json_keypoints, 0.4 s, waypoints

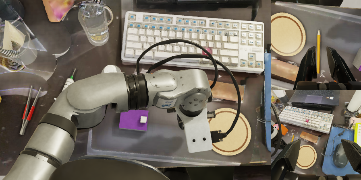R 234 -280 198, 74 32 -59, 36 -93 -5, 80. L 191 -113 50, -28 -16 -95, -28 96 -8, 20. Camera 100 0 729, 23 3 -97, 14 -99 0
{"right": {"points": [145.6, -318.3, 269.4, 216.1, -233.5, 200.7, 252.3, -326.4, 195.6]}, "left": {"points": [224.2, -93.5, 163.3, 185.2, -94.0, 48.0, 196.4, -132.5, 51.4]}}

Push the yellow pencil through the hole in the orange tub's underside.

{"right": {"points": [145.6, -318.3, 269.4, 216.1, -233.5, 200.7, 252.3, -326.4, 195.7]}, "left": {"points": [223.5, -96.1, 129.3, 185.7, -98.2, 13.6, 197.0, -136.8, 17.6]}}
